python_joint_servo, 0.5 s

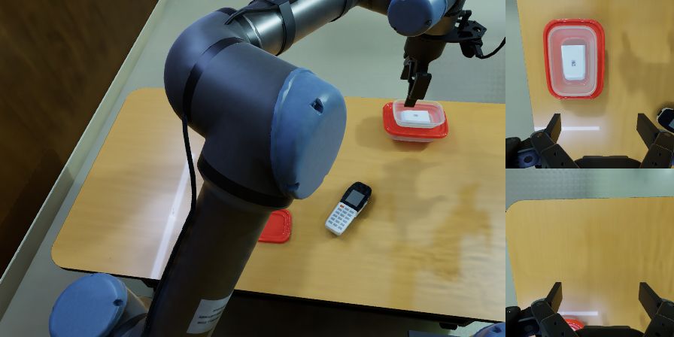R joints -99 -102 -102 -67 90 81, 518 -520 165, 0 0 -100, -100 2 0, 88. L joints -123 -131 -56 -82 90 56, 567 -230 170, 0 0 -100, -100 1 0, 88. Camera -105 2 760, 58 13 -81, 14 -99 -7
right.servo_j([-1.722, -1.774, -1.774, -1.165, 1.569, 1.417])
right.gripper.move(0.088)
left.servo_j([-2.154, -2.293, -0.982, -1.437, 1.572, 0.982])
left.gripper.move(0.088)

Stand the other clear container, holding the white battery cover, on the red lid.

left.servo_j([-2.153, -2.289, -0.983, -1.436, 1.572, 0.983])
